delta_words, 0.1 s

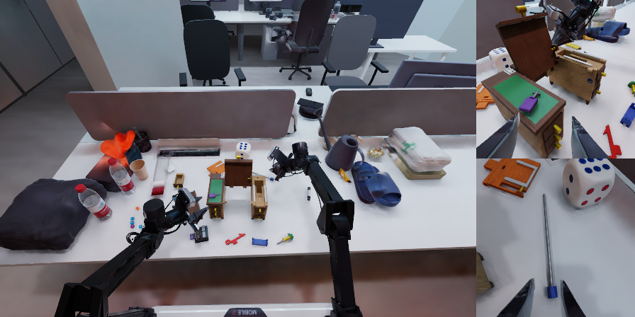R 178 756 663, -56 69 46, 53 -13 84, 23. L -128 681 416, 75 22 62, 63 4 -78, 50. Camera 865, 1 72 69, 100 -1 0

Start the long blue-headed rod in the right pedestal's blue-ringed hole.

R left 5 down 23 away 9 tipaway 3 ccw 5 tipleft 1 open 1 L down 1 near 2 tipnear 1 tipright 1 open 1
